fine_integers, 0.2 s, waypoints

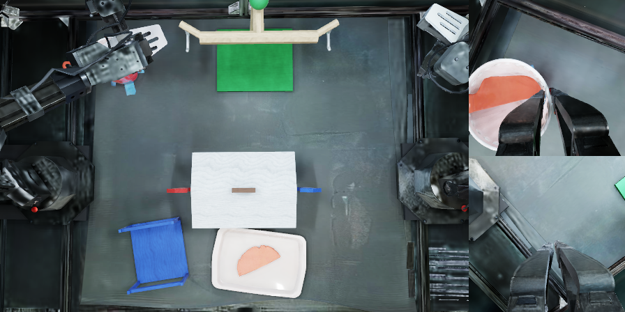R 202 -337 235, -31 24 -92, 61 79 0, 1. L 305 261 102, 42 33 -84, 45 -88 -13, 4. Camera 5 0 900, 7 2 -100, -1 -100 -2
20156,-33709,23495,-8868,-26097,-1792,72,30535,26111,10215,-27368,-6015,-7308,404

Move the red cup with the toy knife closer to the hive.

20154,-33711,23496,-8860,-26113,-1778,111,30532,26114,10213,-27360,-6003,-7312,1388
